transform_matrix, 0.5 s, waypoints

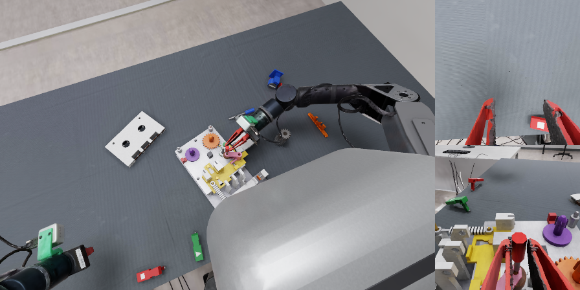R 381 -58 149, -23 94 -26, 97 24 -1, 11. L 258 408 176, 24 -10 -97, -3 -99 10, 36. Camera 169 76 773, 34 -15 -93, -40 -91 0
right matrix: -0.056 0.972 -0.229 0.381 0.258 0.236 0.937 -0.058 0.965 -0.007 -0.264 0.149; gripper: 0.011
left matrix: 0.970 -0.033 0.240 0.258 -0.008 -0.994 -0.105 0.408 0.242 0.100 -0.965 0.176; gripper: 0.036

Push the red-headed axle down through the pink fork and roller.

right matrix: -0.049 0.971 -0.232 0.380 0.258 0.237 0.937 -0.058 0.965 -0.014 -0.262 0.138; gripper: 0.000
left matrix: 0.970 -0.033 0.240 0.258 -0.008 -0.994 -0.105 0.408 0.242 0.099 -0.965 0.176; gripper: 0.037
